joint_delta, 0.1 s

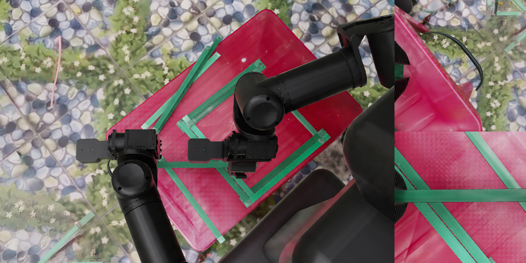R joints -34 -15 75 -84 -85 66 -50, 246 13 42, 6 7 -100, 74 -68 0, 14. L joints -16 17 -26 -75 105 23 79, 393 171 42, 0 0 -100, 73 -68 0, 14. Camera 158 220 1230, 17 -16 -97, -68 -73 0

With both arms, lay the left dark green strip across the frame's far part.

R457451539460552525595493 L512494468473518396514493
